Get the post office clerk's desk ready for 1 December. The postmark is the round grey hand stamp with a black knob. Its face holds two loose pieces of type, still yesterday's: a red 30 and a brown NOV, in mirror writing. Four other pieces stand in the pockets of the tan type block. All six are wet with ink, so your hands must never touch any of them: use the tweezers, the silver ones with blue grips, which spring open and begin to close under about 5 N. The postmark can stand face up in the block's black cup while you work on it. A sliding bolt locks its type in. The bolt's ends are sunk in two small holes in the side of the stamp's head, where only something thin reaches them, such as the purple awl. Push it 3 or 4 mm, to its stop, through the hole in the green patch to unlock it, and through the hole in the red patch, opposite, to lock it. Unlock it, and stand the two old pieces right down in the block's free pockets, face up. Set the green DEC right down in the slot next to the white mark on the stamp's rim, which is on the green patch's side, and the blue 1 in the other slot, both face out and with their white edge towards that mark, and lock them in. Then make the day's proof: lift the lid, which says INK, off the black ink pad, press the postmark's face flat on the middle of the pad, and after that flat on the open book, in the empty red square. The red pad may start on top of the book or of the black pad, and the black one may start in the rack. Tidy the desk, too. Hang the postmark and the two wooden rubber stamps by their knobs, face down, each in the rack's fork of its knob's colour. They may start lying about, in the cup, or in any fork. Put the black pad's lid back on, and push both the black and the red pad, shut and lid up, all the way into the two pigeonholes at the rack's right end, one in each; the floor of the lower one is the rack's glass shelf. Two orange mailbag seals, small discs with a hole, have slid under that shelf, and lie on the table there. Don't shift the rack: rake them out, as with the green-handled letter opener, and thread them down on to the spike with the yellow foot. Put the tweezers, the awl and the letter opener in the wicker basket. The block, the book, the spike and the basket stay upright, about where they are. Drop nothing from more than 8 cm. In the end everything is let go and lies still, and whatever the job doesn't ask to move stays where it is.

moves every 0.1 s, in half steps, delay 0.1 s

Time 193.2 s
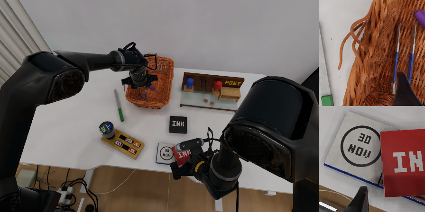C556 R528656295484587546595500532099 L484646373493594534598501518032

R508502497
R508504497
R508504497
R506502497
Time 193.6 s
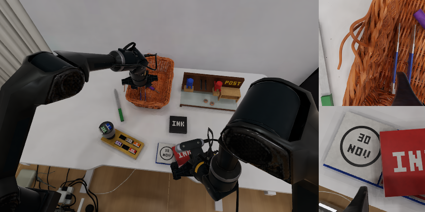C556 R528656294485587547595500531099 L484646373493594534598501518032

R504502498
hold
hold
hold
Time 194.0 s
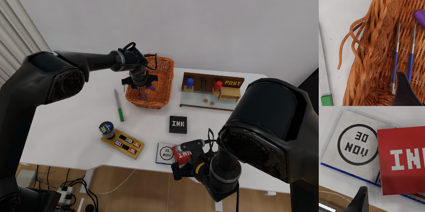C556 R529656294485587547595500531099 L484646373493594534598501518032

hold
R501522508
R502544516
R497546523
R487538526
